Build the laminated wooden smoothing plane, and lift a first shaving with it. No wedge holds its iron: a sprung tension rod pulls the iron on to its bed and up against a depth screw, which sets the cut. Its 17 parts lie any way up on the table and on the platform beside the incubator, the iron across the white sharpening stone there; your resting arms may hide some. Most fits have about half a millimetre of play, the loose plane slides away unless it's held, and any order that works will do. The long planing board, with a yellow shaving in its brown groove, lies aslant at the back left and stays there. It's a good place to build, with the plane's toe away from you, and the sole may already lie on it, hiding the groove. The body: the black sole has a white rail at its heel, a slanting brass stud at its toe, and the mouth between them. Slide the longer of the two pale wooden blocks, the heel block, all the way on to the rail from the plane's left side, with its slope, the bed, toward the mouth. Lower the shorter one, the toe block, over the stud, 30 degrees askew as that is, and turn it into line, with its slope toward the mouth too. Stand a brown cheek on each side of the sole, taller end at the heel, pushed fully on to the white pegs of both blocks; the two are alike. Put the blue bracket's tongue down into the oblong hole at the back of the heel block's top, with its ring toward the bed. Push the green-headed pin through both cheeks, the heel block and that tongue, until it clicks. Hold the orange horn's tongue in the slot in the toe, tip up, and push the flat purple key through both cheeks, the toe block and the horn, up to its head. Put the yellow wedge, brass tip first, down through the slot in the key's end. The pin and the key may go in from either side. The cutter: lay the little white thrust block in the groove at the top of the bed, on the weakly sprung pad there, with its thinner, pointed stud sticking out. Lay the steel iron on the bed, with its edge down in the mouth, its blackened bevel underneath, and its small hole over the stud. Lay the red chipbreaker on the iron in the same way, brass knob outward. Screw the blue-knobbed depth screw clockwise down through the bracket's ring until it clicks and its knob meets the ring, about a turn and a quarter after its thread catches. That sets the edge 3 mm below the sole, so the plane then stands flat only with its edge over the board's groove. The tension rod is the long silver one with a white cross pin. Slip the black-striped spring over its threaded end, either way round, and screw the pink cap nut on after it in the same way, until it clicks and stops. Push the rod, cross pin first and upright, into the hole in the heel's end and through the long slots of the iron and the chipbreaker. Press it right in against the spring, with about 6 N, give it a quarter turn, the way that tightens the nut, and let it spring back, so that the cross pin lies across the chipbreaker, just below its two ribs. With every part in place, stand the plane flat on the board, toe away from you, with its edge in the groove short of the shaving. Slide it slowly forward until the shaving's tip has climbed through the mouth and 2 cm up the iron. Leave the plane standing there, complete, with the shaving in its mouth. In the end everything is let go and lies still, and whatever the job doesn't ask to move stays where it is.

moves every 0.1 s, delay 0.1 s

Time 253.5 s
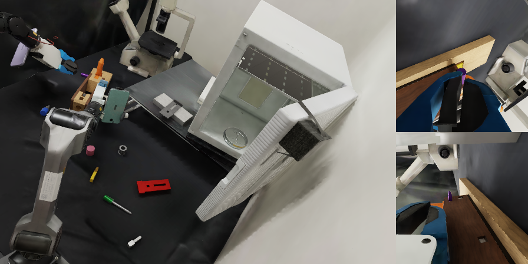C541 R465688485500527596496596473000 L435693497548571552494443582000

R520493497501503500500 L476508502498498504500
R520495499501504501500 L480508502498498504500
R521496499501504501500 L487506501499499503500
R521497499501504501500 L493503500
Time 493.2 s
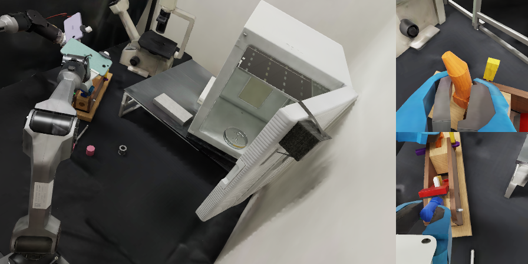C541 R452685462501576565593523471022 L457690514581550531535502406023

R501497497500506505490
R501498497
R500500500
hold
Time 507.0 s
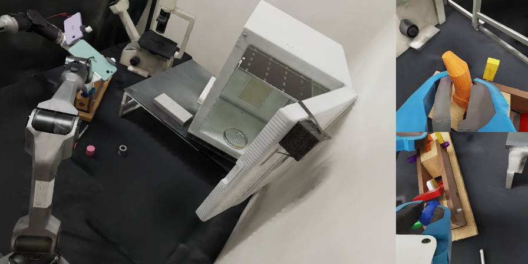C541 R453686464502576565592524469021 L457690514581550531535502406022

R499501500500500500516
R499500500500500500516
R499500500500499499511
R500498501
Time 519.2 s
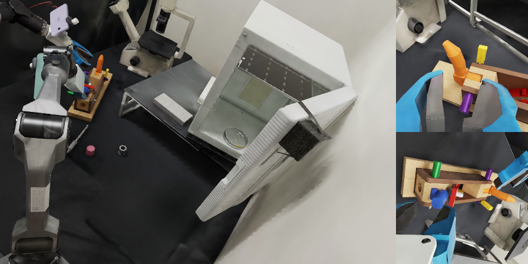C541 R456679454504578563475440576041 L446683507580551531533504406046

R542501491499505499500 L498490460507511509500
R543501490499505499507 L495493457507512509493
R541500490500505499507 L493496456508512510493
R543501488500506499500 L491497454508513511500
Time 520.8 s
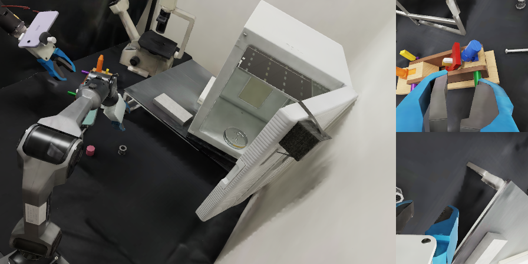C541 R499683433519582554494446584052 L437677463572568516489533406035

R527501485500504499500 L490509476505509508500
R526502483500504499500 L494511482506509508500
R527503479500505500500 L498514485507510508500
R532504473500506500500 L500518485508512510500
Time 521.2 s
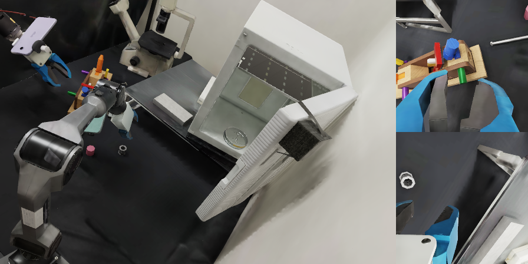C541 R507685425522583551499448585052 L436679456569572513477537410035

R525502482500505499500 L499513491506508507500
R524502482500505499500 L501512494507508507500
R525504478500505499500 L503514495508509508500
R530505470500507499500 L506516495510511509500
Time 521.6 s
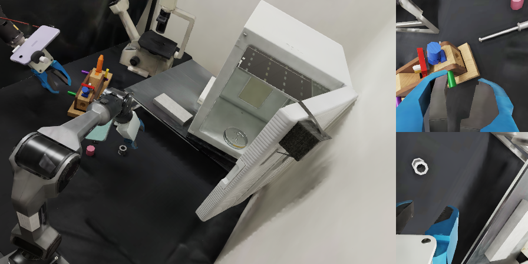C541 R514686417525584549505449586052 L438683451565576510466541415035

R523503479500504499500 L503513498507508507500
R521503479500505499500 L503515499507508507500
R522504475500505499500 L504517498507509507500
R525506468500507500500 L506519496509511508500
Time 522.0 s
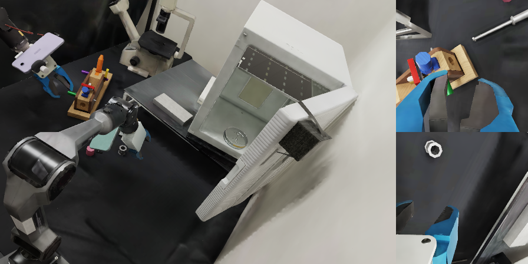C541 R521688408528584546510450586052 L440686449561579510455544422035

R520504477500505499500 L504515498507509507500
R518504477500505499500 L504515499507509507500
R518505473500506499500 L504515498508510507500
R521507466500507500500 L506515497510511508500
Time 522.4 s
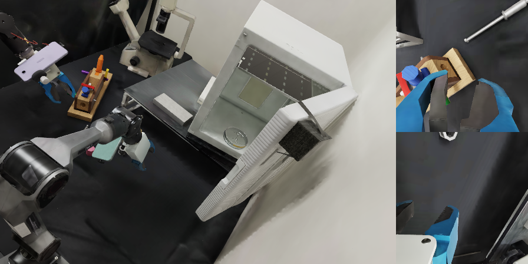C541 R526690398531585542516451586052 L442690446557581508445546431035

R517505476500505500500 L504512499508508506500
R515505475500505499500 L504514499508509507500
R515506471500506499500 L505516498509511507500
R515507468500507499500 L506516497509512508500
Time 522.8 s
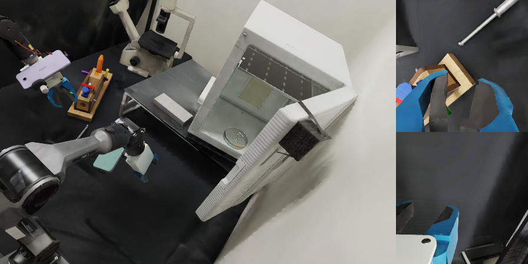C541 R530693388533586539523453585052 L445693444554584509435548441035

R513507472500506500500 L508517494511514509500
R511505477500505500500 L510518493513516509500
R508502487501503499500 L511515493514518509500
R506500495 L511514493515519510500
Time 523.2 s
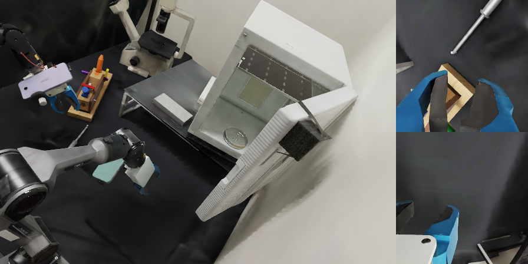C541 R533695379534587536528454584052 L449697439549587510423548458035

R505499500 L510511494515519511500
R505499501 L510506495515519510500
R505498501 L511501497515519509500
R505499501 L510500496515519509500
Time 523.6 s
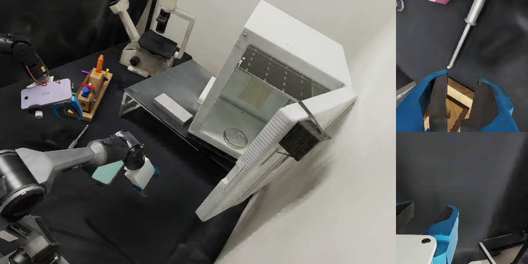C541 R533695379535586536528453584052 L453700436543590512412544482035

R504499501 L509500495515518510500
R503499501 L507501496514517510500
L505501499512513508500
L504500501510511506500
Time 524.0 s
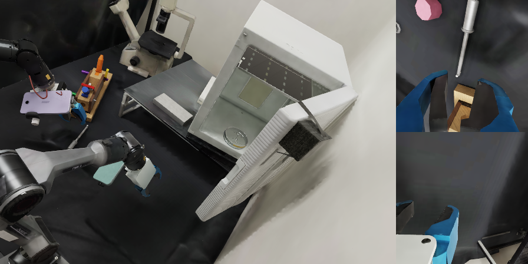C541 R534695379536586537528452583052 L457700432538591517408538505035

L503499501509509506500
L504498501509509506500
L503499501508509505500
L502499503508508505500
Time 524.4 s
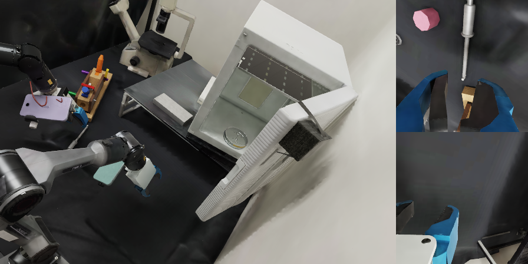C541 R534695379536586537528452583052 L459700430537591519407534516035

L502499503507507505500
L501499504506505504500
L500500505504503503500
L498500506503502502500
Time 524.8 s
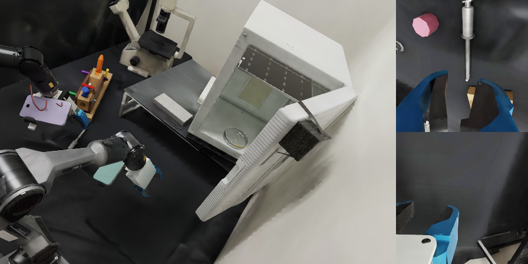C541 R534695379536586537528452583052 L460700429536591521408531522035

L498500507503501502500
L498499507503501502500
L498499506503501502500
L499500505
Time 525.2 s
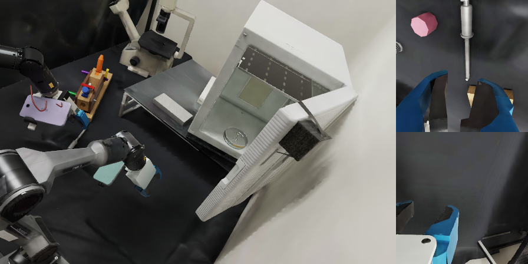C541 R534695379536586537528453583052 L459700430535591522407530523035

L499500503
hold
hold
hold
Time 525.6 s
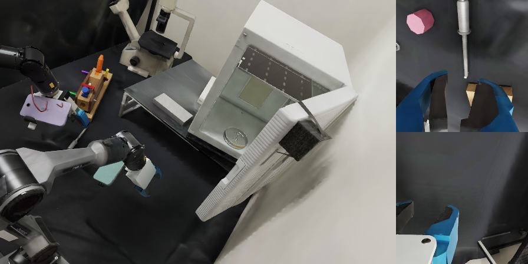C541 R534695379536586537528453583052 L459700431534591523407529524035

hold
L502509500498499503500
L503518501497498507500
L504528501495497511500
L503533500495497512500
L502530500496497509500
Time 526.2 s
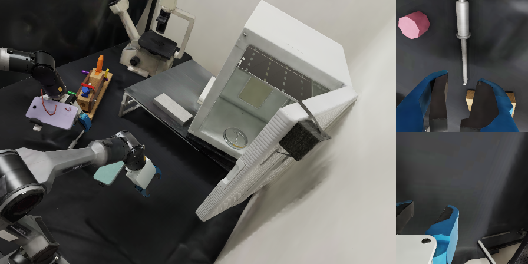C541 R534695379536586537528452583052 L461707431525595520405520522035

L501524500498498505500
L501517501
L503513501
L503509501
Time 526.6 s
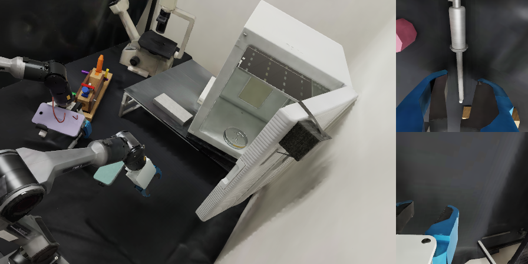C541 R534695379536586537528452583052 L461714431520596518404516522035

L502507501
L500504500499498499466
L500503500499498499466
L500503500499498499480
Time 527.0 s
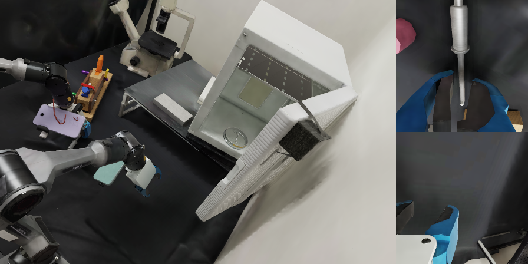C541 R534695379536586537528452583052 L462715431520596518404516522006

L499503500499499499495
L499503500499499500495
L499503500500499500496
L499492500500499499495
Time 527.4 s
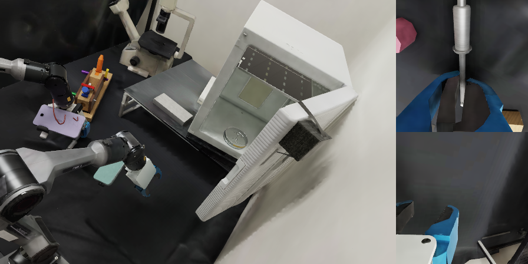C541 R534695379536586537528452583052 L462715432520596519404516521006

L499481500501500498495
L499471500502501494495
L499461500504501490495
L500467500503501491495
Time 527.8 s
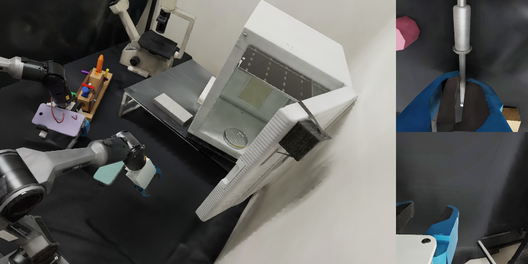C541 R534695379536586537528452583052 L461710431524595520404520521006

L502479502502501494495
L503489502501501497496
L502493501
L502493501
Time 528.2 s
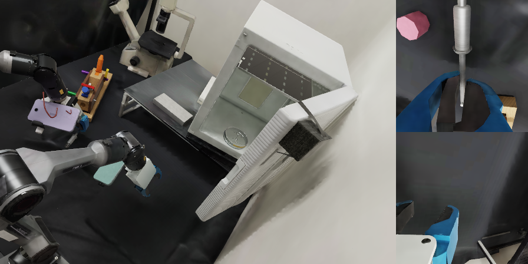C541 R534695379536586537528452583052 L461706431528594521405523521006

L502493501
L502493501
L502494500
L502496500
L502497500
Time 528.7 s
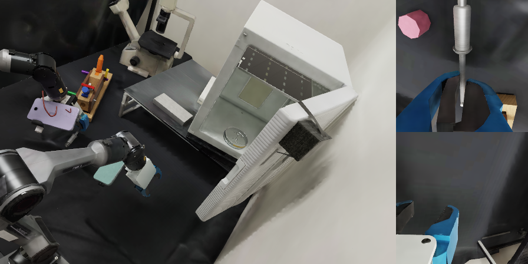C541 R534695379536586537528452583052 L461705432528593521405524522006

L501498500
L501498500
L501498500
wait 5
R497500507499498501500 L498500499498498499496
R494499514498495502500 L495501499496497498496
R487499526497492504500 L491502498492494497496
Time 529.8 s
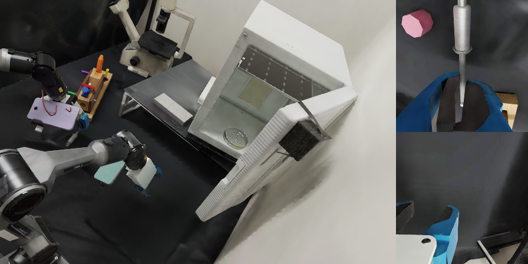C541 R535694381535586537528453584052 L462704431530593520406526520006

R481500535496489505500 L488505496489493496496
R479501535496489506500 L487507495489493497496
R476502534496488506500 L488506494488493496496
R473503534496488506500 L489505493488493496496
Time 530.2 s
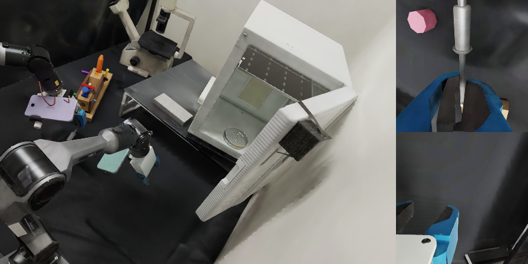C541 R530694392526589537520457588052 L458704431534593513406533509006

R471503536495487506500 L489504493487492495496
R468504535495487506500 L490502493487492495496
R467504533495487506500 L491501493487492494496
R466505532495487505500 L492500493487492494496
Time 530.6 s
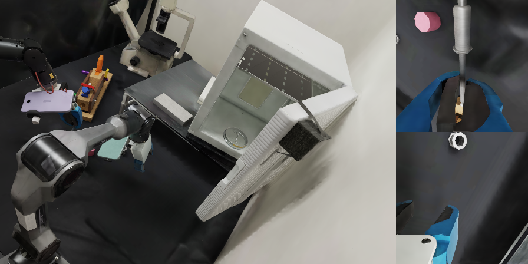C541 R522695404516592536510462592052 L456703430540592504408540495005

R464505530495487505500 L493499493487491493496
R462506529495487505500 L493497494487490493496
R465505525495488505500 L494497494488491493496
R469505519496490504500 L495494495487490492496
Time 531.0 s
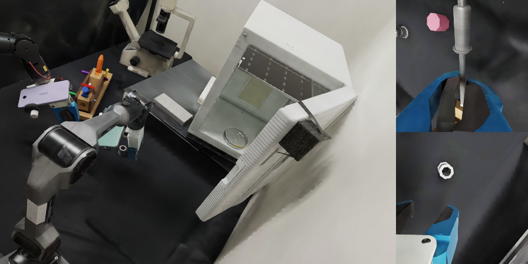C541 R512696415506594534499466594052 L454700429548588497414546479005

R473505514496492504500 L495492496485489490496
R482503507497495503500 L496488498484487488496
R488502502498497502500 L497485499484487487496
R493501499 L498483501485486487496
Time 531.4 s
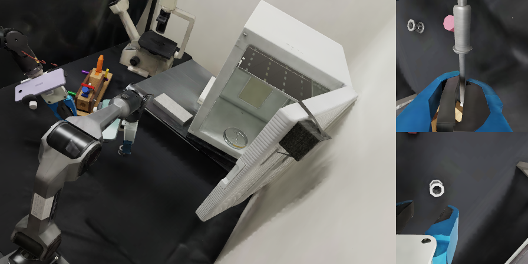C541 R506697419502595532494468595052 L453696429560580492425552460005

R494501498 L498481503485486486496
R495501498 L497480505486486486496
R495501498 L497481506487487487496
R496500498 L498487504490491490496
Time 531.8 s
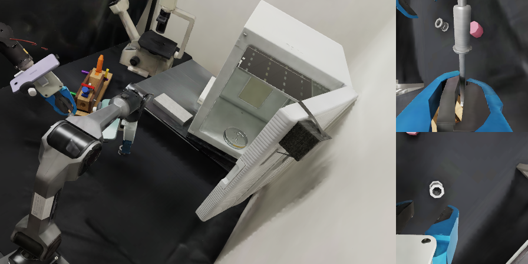C541 R506697419501595531493469595052 L452688432573568493442556441005

R496500499 L499490503492493492496
R498500500 L498492502493494493496
L498493502494494494496
L498494501494495495496
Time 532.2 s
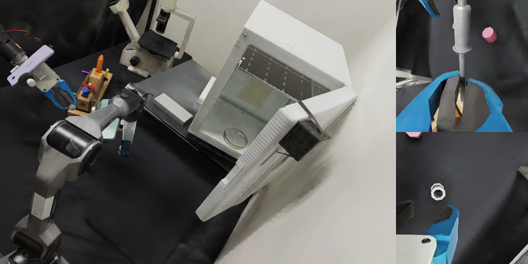C541 R505697419501595531493469595052 L451683434579561495452556433005

L499496501495496495496
L499497500495496496496
L499497500495497496496
L499497500495497496496
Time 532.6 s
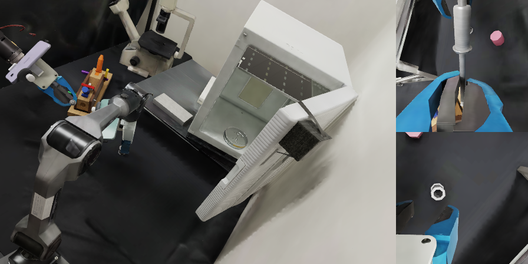C541 R505697419501595531493469595052 L451681436582557498458557429005

L499499499496498497496
L500502496497500499496
L500504495
L500504495
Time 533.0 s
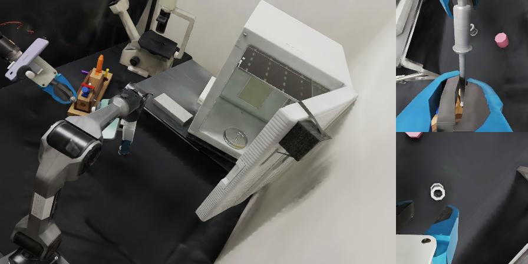C541 R505697419501595531493469595052 L451680437583555499461556427005

L500504495
L500504495
L500504495
L500503495
L500503497
L500502498
hold
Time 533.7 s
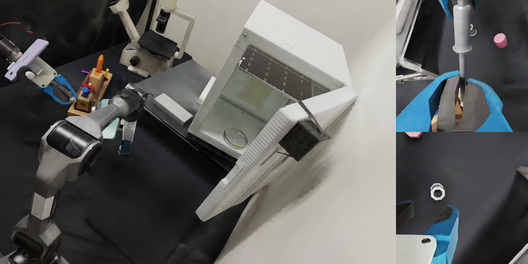C541 R505697419501595531493469595052 L451680437583555498461556427005

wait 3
R498508502498500500500
R497517504496499501500
R495526506495499502500
R495531507494499502500
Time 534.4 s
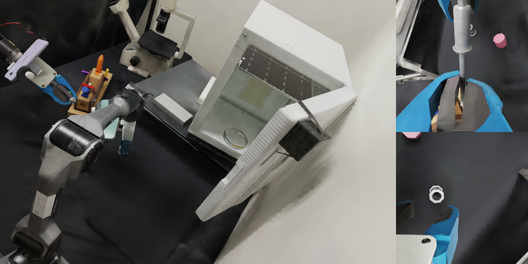C541 R504702420499596528492472596052 L451680436583555498461556426005

R496527507496500501500
R496521508
R499515507
R500513506
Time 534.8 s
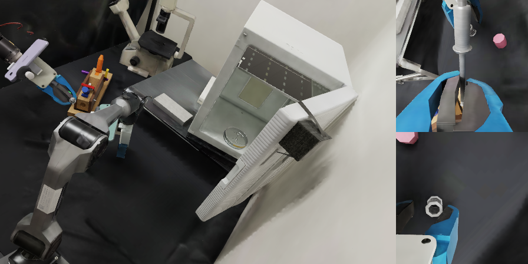C541 R502709422498597524492476597052 L451680436583555498461556426005

R500510502
R500507500
R501504499500500500460
R501503499500500500460
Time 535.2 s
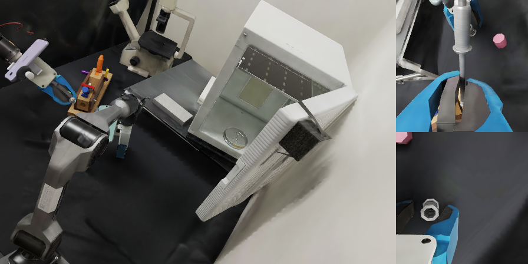C541 R502711423498597524492476597038 L451680436583555498461556426005

R501503499500500500472
R500503500500500500485
R500502500500500500485
R500502499499500500485
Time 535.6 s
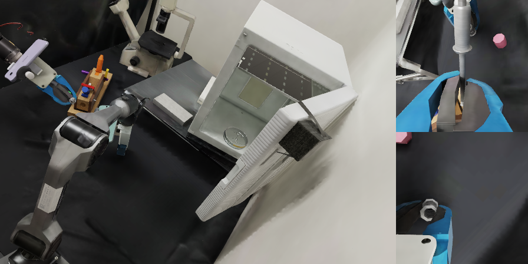C541 R502711423498597525492475597025 L451681436583555498461556426005

R500493499
R500484499
R500476498
R500470498
R500476498
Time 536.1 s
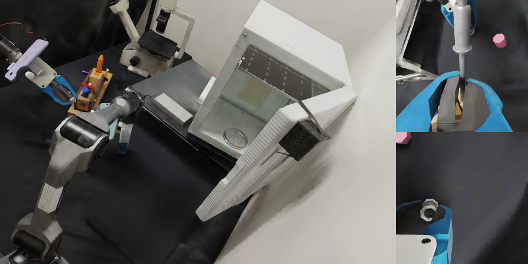C541 R502707423497597524492476597025 L451681436583555498461556426005

R501483498
R502488499
R502490500
R502490500
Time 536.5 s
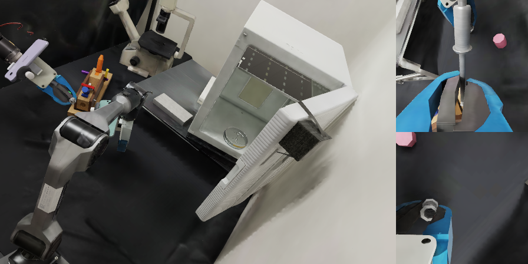C541 R502706422497597523492477597025 L451681436583555498461556426005

R502490500
R502491500
R502494500
R501498500
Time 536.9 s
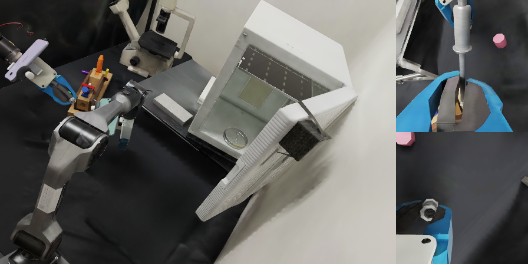C541 R502703423498597524492476597025 L451681436583555498461556426005

hold
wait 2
R496494499502498500490
R492488498504496501490
R481476496507491502490
